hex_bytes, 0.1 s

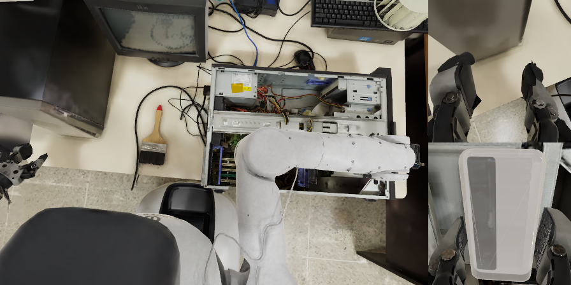R 487 834 54, 31 95 4, -5 6 -100, 69. L -560 820 75, 37 59 72, 90 -1 -45, 45. Camera 1025, 1 99 13, 100 -1 0

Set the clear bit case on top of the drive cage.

7F680081480080080095A800800800800800800A12
